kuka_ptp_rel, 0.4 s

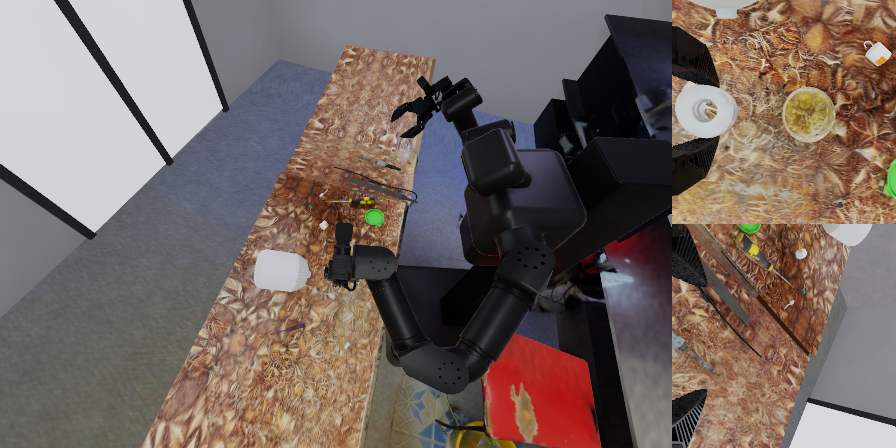R joints 23 -24 -69 -151 6 75 95, 271 -446 162, 75 30 -59, 37 -93 -1, 95. L joints -71 51 -65 -120 -2 64 -89, 437 162 68, -1 -26 -97, -100 2 0, 49. Camera 430 531 984, 4 -53 -85, -100 -7 0

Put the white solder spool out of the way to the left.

L: PTP_REL {A1 4.04, A2 2.35, A3 -1.08, A4 2.43, A5 2.88, A6 -5.43, A7 6.90}
L: GRIP(7.3)
